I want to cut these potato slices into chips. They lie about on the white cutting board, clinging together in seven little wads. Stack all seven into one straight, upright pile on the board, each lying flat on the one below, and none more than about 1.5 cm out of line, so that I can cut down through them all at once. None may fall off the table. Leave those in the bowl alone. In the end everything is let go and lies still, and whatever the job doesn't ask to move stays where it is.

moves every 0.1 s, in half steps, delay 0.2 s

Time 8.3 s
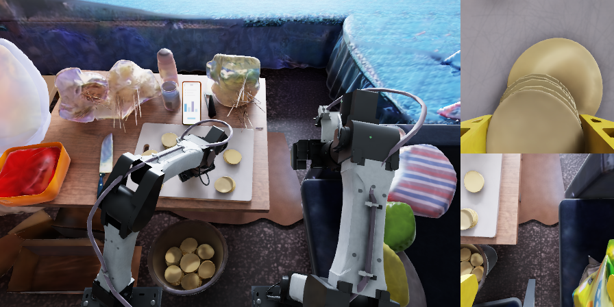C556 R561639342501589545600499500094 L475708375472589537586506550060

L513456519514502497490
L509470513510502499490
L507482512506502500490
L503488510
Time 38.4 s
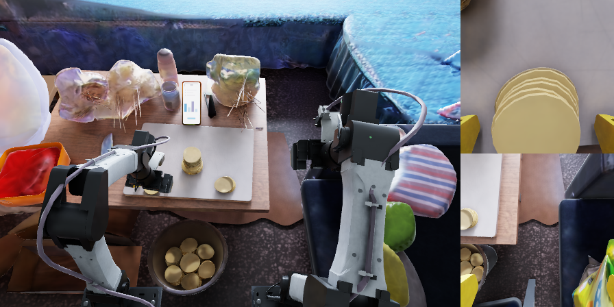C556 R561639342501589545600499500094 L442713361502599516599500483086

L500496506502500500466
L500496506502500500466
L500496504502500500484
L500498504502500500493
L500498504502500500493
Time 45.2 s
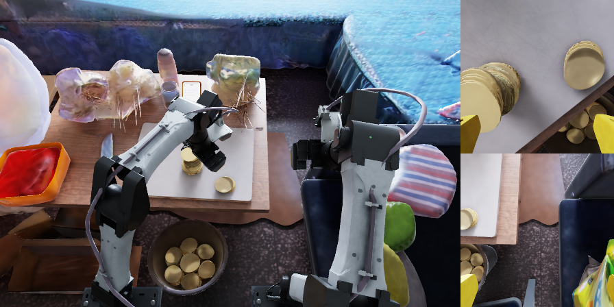C556 R561639342501589545600499500094 L493687368512598513563503422085

L544584467494540500500
L520554476492526501500
L511514489498514498500
L514494499502508494500
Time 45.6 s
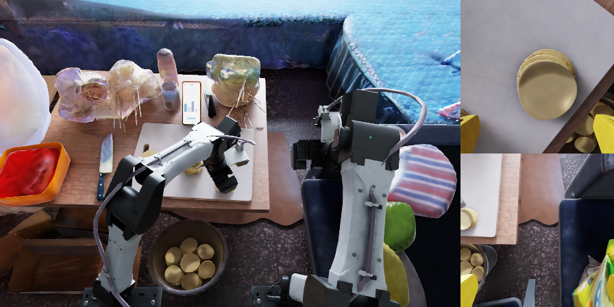C556 R561639342501589545600499500094 L501701362513599509547502412085

L512496497500506494500
L512496497500506494500
L510496495500506496500
L506496496
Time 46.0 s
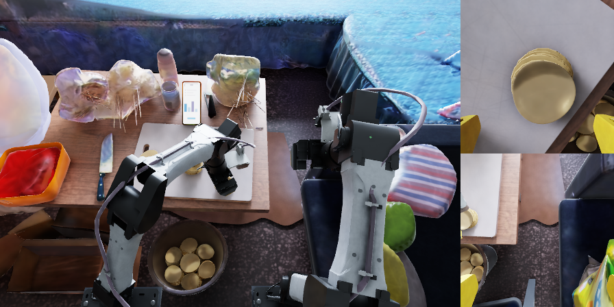C556 R561639342501589545600499500094 L501702362514599508544501410085

L504496498
L504496498
L502496500
hold
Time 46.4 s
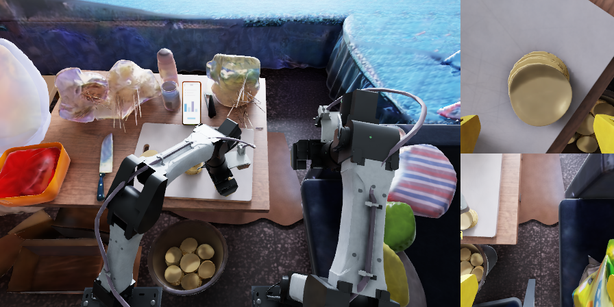C556 R561639342501589545600499500094 L502702362515599507542500409085

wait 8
L504516502
L506530504
L506542502
L502550494
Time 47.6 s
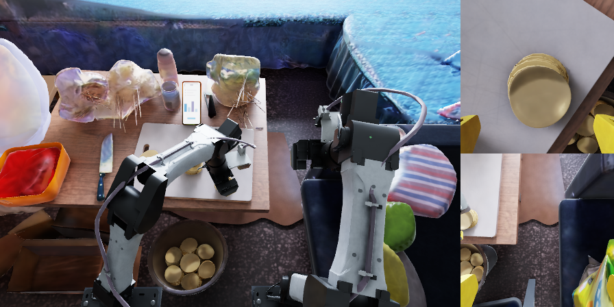C556 R561639342501589545600499500094 L503702363517598509542502409085

L499552492494498504500
L499554492492498505500
L497552492492498505500
L497550492492498505500
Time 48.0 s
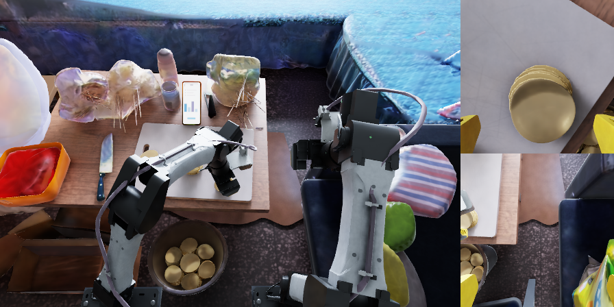C556 R561639342501589545600499500094 L504705363517598510542502409085

L497548490492498505500
L499550492494498504500
L497544490494498504500
L495538488492498505500
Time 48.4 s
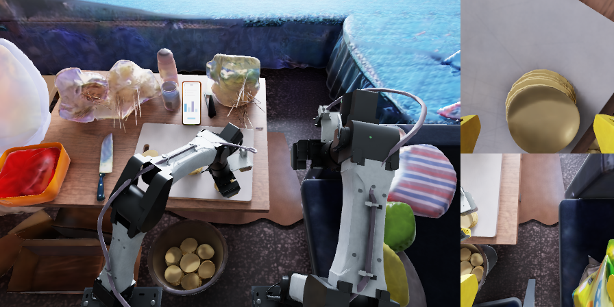C556 R561639342501589545600499500094 L505708364517598510541502409085

L493534490492496505500
L495532492492496505500
L495532492492496505500
L495532492494498504500
L496524494494498504500
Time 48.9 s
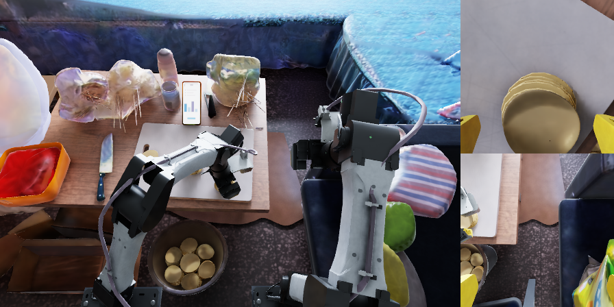C556 R561639342501589545600499500094 L505710363517598510542502409085

L498512496
L500506498
hold
hold
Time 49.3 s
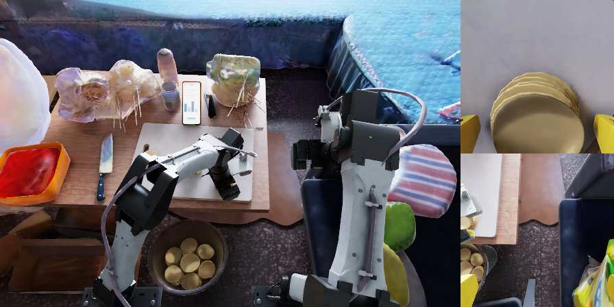C556 R561639342501589545600499500094 L504713362515599507542500409085

hold
hold
hold
hold
L500496502502500500467
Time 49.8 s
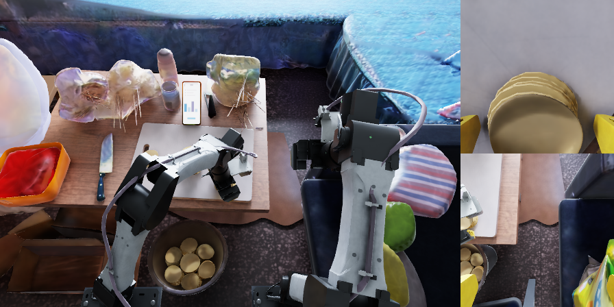C556 R561639342501589545600499500094 L504713362515599507542500409085

L500496504502500500467
L500496504502500500484
L500496504502500500492
L500496502502500500493
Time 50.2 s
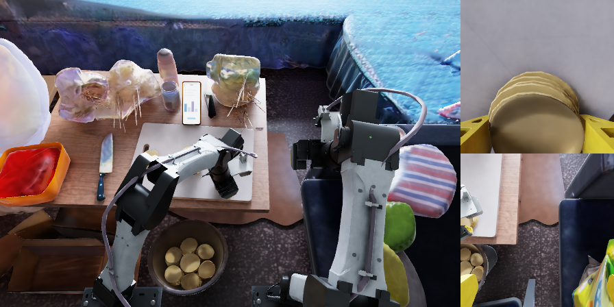C556 R561639342501589545600499500094 L504713362515599507542500409060

L500496502502500500493
L505446510508500495490
L509394517511500491490
L498358524513500489490
L486336531519500487490
L463342539517502489490
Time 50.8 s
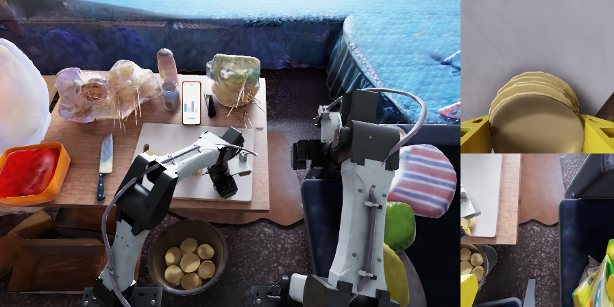C556 R561639342501589545600499500094 L503709361513599504543499410059

L440360549515500491490
L420396560512500493490
L412420559508502495490
L408436561506506496490
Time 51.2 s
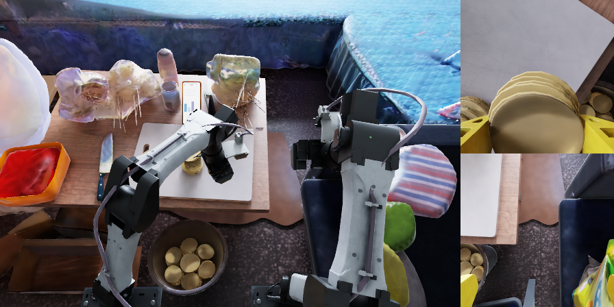C556 R561639342501589545600499500094 L496688367514599508544501410059

L409452565504508496490
L409492563500508496490
L410530557496508498490
L440532533494508498490
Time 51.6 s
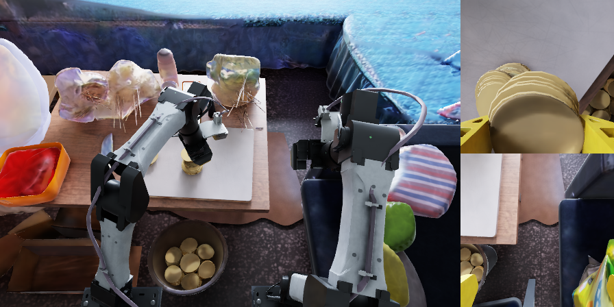C556 R561639342501589545600499500094 L482680375514599510545503411059

L473514516498508496490
L496494506502508494490
L502488504504506494490
L504488504502504494490
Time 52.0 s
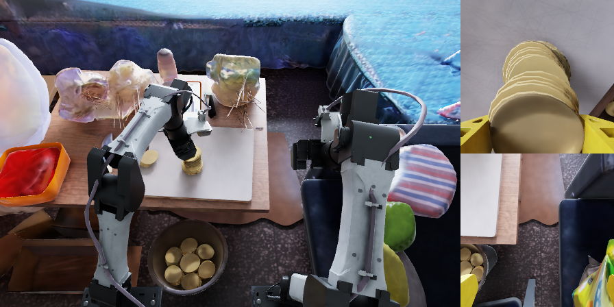C556 R561639342501589545600499500094 L471685380512599506544500410059

L502488504502502494490
L504490504
L502496500
hold
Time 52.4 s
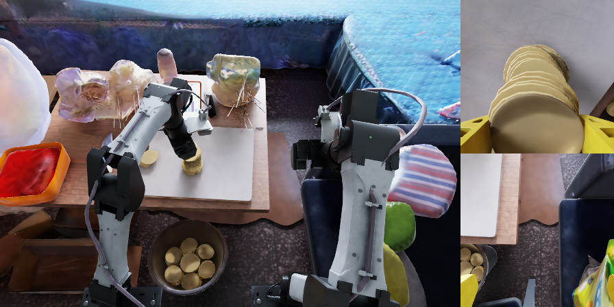C556 R561639342501589545600499500094 L472684381514599507542500409059

hold
L498498502
L496498502
L496498502
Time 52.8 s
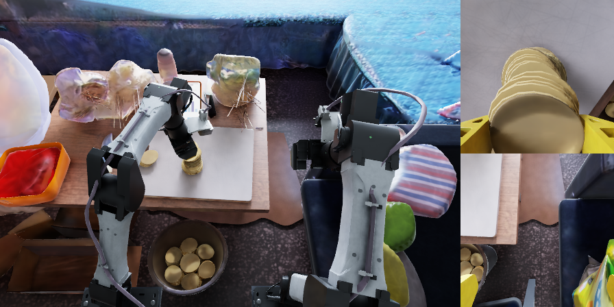C556 R561639342501589545600499500094 L473684381515599507542500409059

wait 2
L498500500500500500504
L498500500500500500490
L498500500500500500493
L500500500500500500493
L504512502500500502493
L508522503
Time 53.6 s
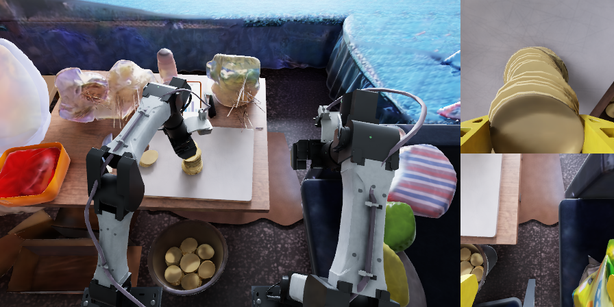C556 R561639342501589545600499500094 L472684381515599507542500409059

L510530505
L510536501
L508542495494500504490
L507548491492500505490
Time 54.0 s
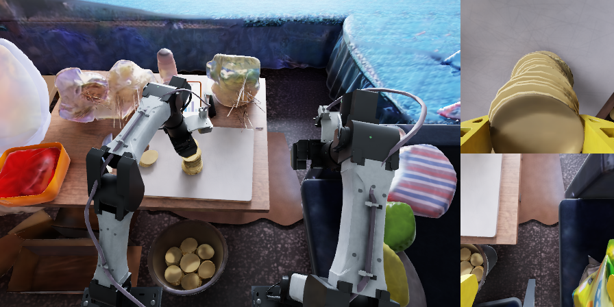C556 R561639342501589545600499500094 L473684383516598510542502409059

L507550491492500505490
L507550491492500505490
L507546491492500505490
L507540489492500505490
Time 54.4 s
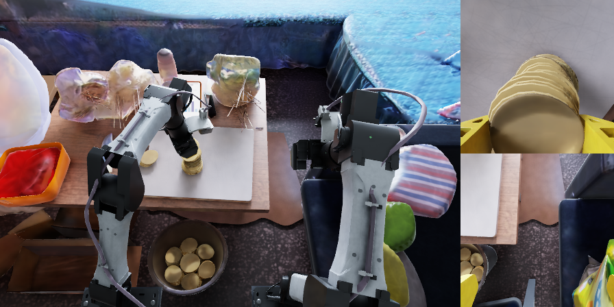C556 R561639342501589545600499500094 L473686384517598511542503409059

L507536487492500505490
L507532487492500505490
L507532487492500505490
L507532487492500505490
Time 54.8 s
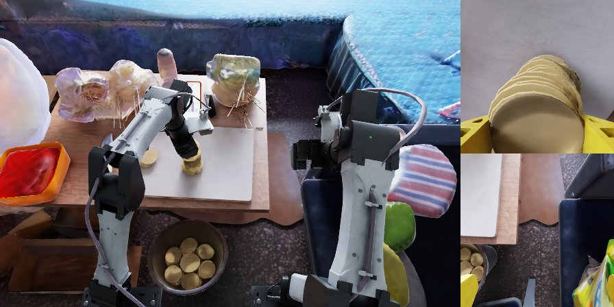C556 R561639342501589545600499500094 L473687384516598511542503409059

L505528490494500504504
L504516494
L500506498498498502490
hold
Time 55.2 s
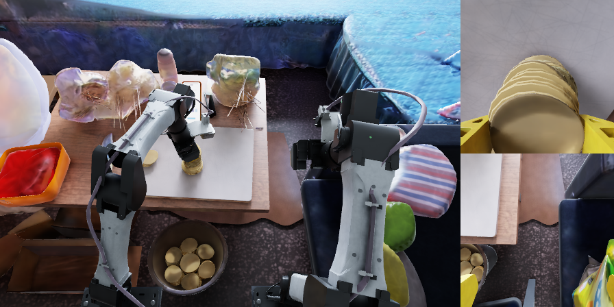C556 R561639342501589545600499500094 L474691383515599507542500409059

hold
hold
L500498502500500500528
L500496502500500500528
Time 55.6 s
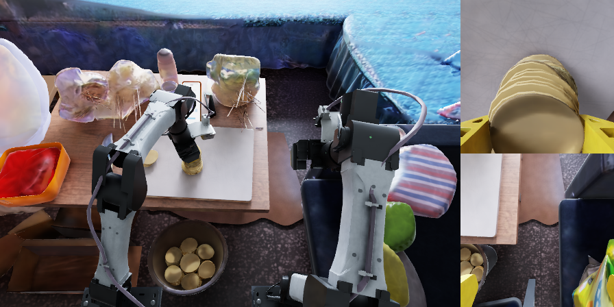C556 R561639342501589545600499500094 L474692382514599507543500410059

L498462504504502500516
L498426506506502498500
L471406514510506497500
L445408520510510497500
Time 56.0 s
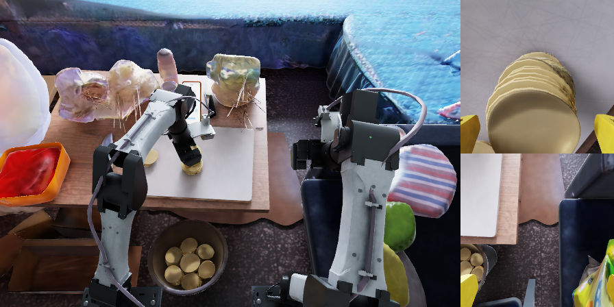C556 R561639342501589545600499500094 L474688381513599505543499410085

L411452519508514497500
L386490525510514497500
L379528519506518498500
L386536511504520498500
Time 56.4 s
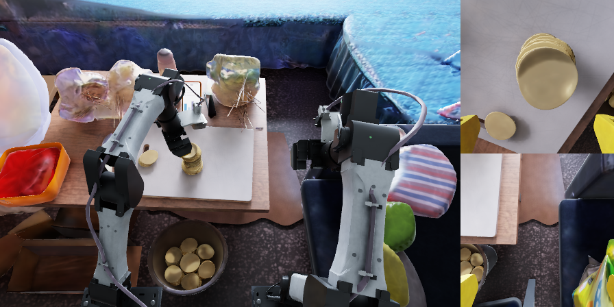C556 R561639342501589545600499500094 L463680384514599508540501408085

L399546512504522498500
L405562511502524496500
L408574509502524496500
L410588509498522496500
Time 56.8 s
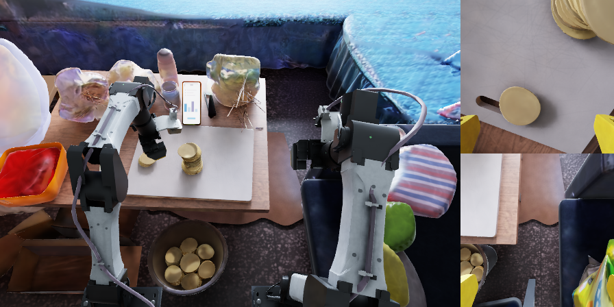C556 R561639342501589545600499500094 L444691387513599506535502406085

L442566500496518496500
L473536494498514494500
L496506496502510494500
L502496498502506494500
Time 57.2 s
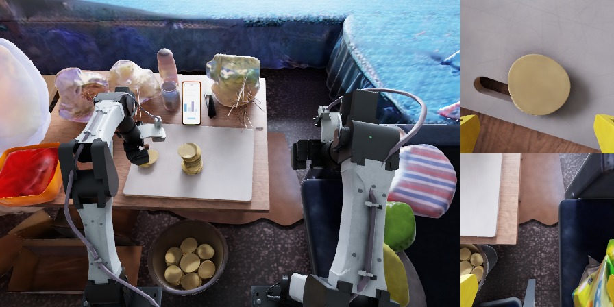C556 R561639342501589545600499500094 L432702388513599504529500404085

L502496498502504496500
L502496498502504496500
L500496498
L500494500
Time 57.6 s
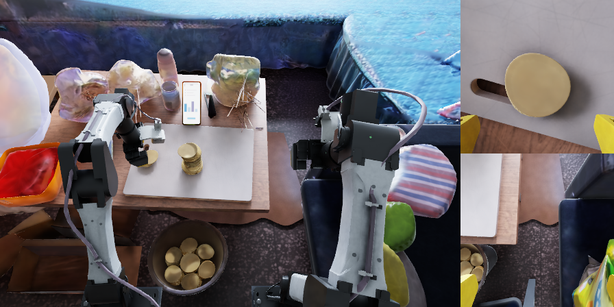C556 R561639342501589545600499500094 L433702388515599504526500403085

L498494500
L496494500
L496494500
L496496500
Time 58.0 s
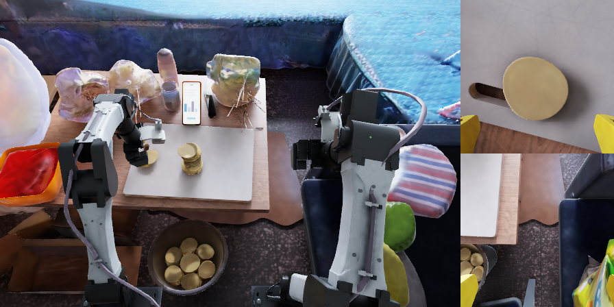C556 R561639342501589545600499500094 L433702388516599504525499403085

L498496500
L500494500
L498494502
L500494502
L500494502
L500494502
L500494502
L500494502
L500494502
L500494502
L500494502
L500496500
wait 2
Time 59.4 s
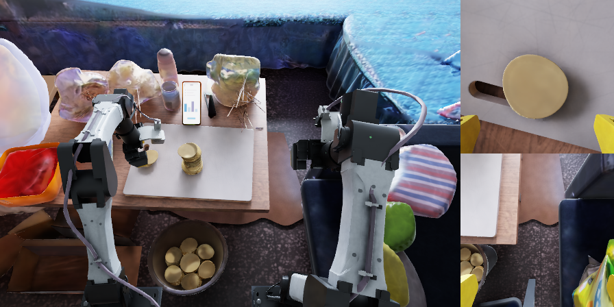C556 R561639342501589545600499500094 L433702388516599504525499403085

hold
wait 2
L502522500
L504536502
L506542500
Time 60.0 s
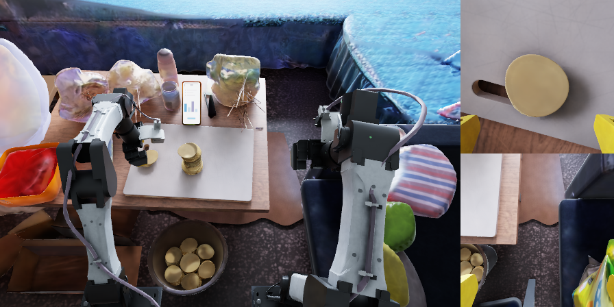C556 R561639342501589545600499500094 L433702389516599505525501403085

L508542497
L508542495
L508542493494498498500
L508542493492498499500
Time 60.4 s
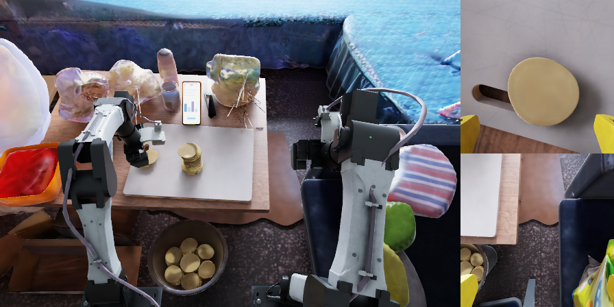C556 R561639342501589545600499500094 L433706390516598507525503403085

L510542493492498499500
L510544495492500499500
L510548493492498499500
L507544491490498499500
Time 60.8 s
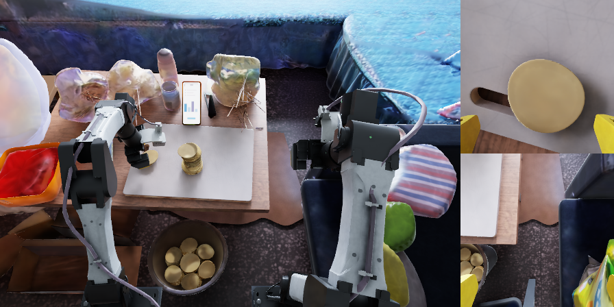C556 R561639342501589545600499500094 L433707390516598508526504403085

L507542487488498499500
L507538489490500499500
L507538489490500499500
L507540489488500499500
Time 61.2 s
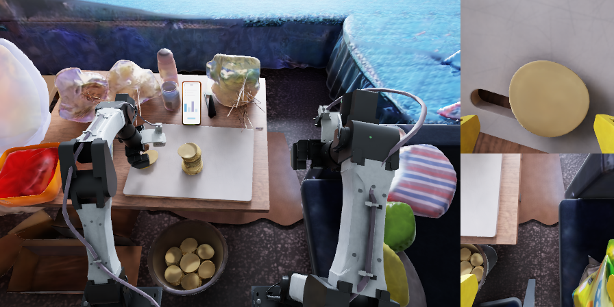C556 R561639342501589545600499500094 L433708390516598509526505404085

L507538489490500499500
L507534491490500499500
L508520493494500498500
L506510498
L506502500
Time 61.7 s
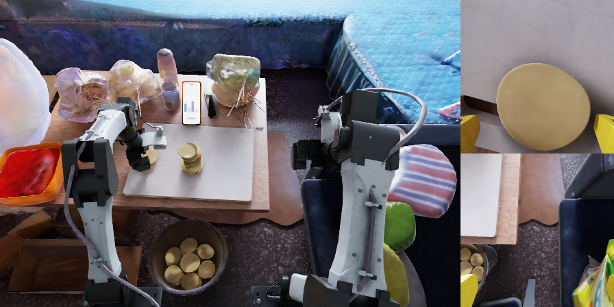C556 R561639342501589545600499500094 L433712389516599506526501403085

L504500500
hold
hold
hold
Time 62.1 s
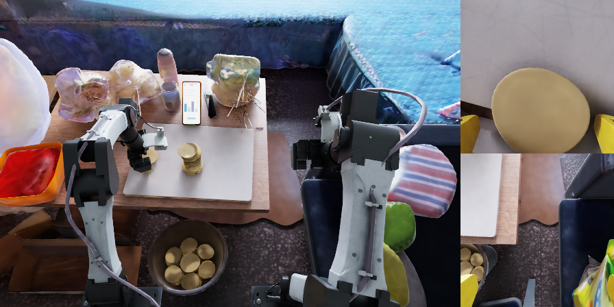C556 R561639342501589545600499500094 L434713389516599505526501403085

L502500500500500500467
L500500500500500500467
L500500500500500500484
L500500500500500500492
L500500500500500500493
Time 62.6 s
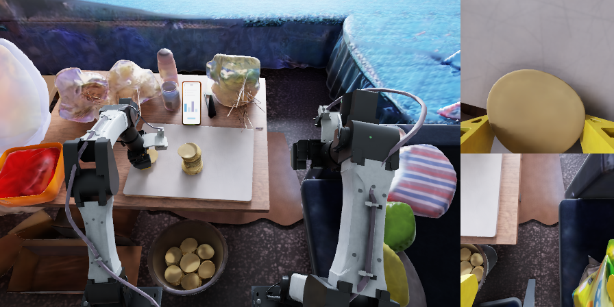C556 R561639342501589545600499500094 L434713389516599505526500403060

L500500500500500500493
L497450508506500502490
L495398516512500501490
L505360518516500501490
L518336521522500500490
